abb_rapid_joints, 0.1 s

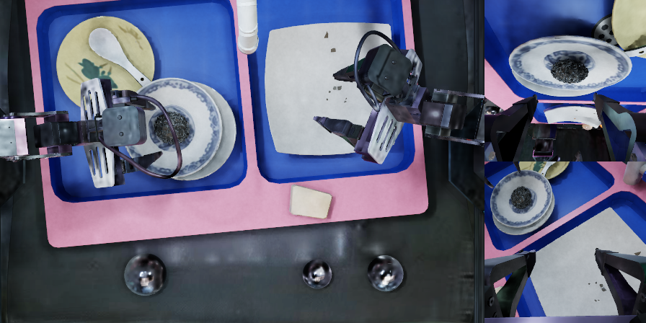R joints -13 -28 52 -10 19 26, 83 -133 163, 22 70 -68, 89 -43 -16, 63. L joints 7 -18 55 1 12 -2, 41 132 100, 7 -64 -76, 99 12 -1, 63. Camera -2 0 859, -1 -1 -100, 0 -100 1
T_ROB_R: MoveAbsJ [-12.8,-28.3,51.8,-10.2,18.5,25.5], vmax, fine, tool0;
T_ROB_R: g_MoveTo 62.8;
T_ROB_L: MoveAbsJ [6.8,-18.2,55.5,1.1,12.1,-1.8], vmax, fine, tool0;
T_ROB_L: g_MoveTo 62.8;

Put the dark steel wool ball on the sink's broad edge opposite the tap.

T_ROB_L: MoveAbsJ [7.3,-16.2,51.1,1.7,19.5,-2.1], vmax, fine, tool0;
